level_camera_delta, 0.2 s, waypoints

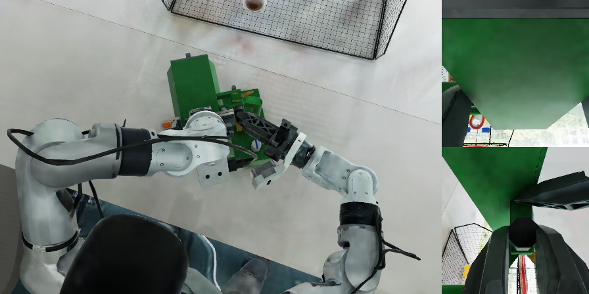R 34 689 249, -84 0 54, 0 -100 0, 18. L -39 684 247, -11 86 50, -98 -1 -20, 69. Camera 889, -1 96 28, 100 1 0

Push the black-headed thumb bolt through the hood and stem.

R499500504500499500485 L500500500500500500485
